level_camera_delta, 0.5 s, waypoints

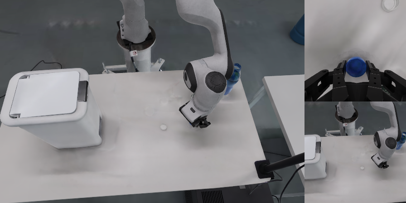R 199 841 351, -2 100 1, -59 -2 81, 37. Camera 881, 1 88 47, 100 -1 0

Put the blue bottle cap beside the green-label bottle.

R505517490499502499463
